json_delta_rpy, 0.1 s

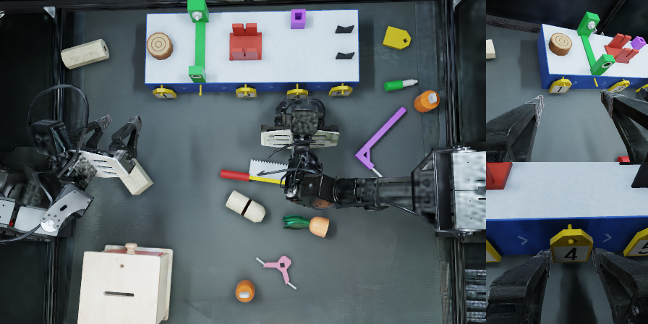R 194 -102 43, 91 -1 -41, -1 -100 0, 41. L 131 226 168, 83 -30 -46, -13 -92 37, 61. Camera -5 -37 868, 8 6 -99, 0 -100 -6

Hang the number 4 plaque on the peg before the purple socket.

{"right": {"position": {"x": -0.2, "y": 0.2, "z": -0.4}, "grip": 0.50}, "left": {"grip": 1.00}}
